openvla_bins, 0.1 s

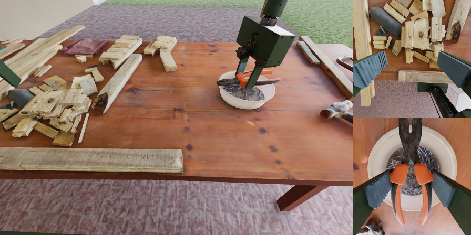R 210 -121 516, -8 72 69, -21 -69 69, 60. L -394 -79 356, -1 50 87, 100 -3 2, 86. Base. Head 2 45. Camera 351, 0 -70 -71

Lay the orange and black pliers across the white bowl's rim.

128 130 131 128 128 128 57 128 128 128 128 128 128 255 128 128 128 128 128
